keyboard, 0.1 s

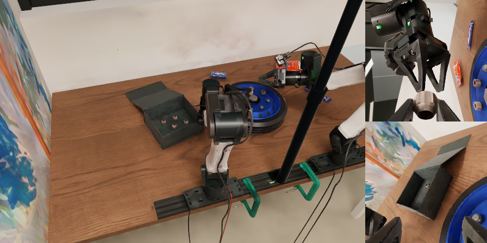R 317 700 948, -96 20 22, 30 69 66, 52. L 243 689 848, 88 2 47, 0 100 -4, 20. Camera 912, 0 70 71, 100 0 0

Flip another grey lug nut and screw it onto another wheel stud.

R> a5 r5 s9 i8 q6 j3 L> x10
